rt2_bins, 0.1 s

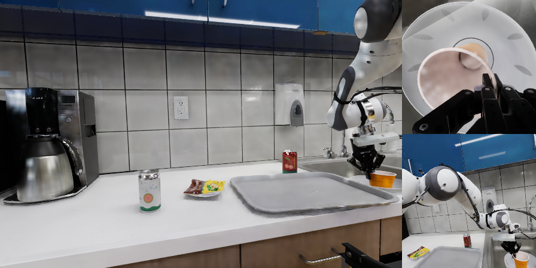R 558 -428 -11, -11 -16 -98, 42 89 -19, 7. Camera -71 427 234, 97 -22 -6, -22 -97 -3

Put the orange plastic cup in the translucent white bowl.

0 128 128 128 128 128 128 255
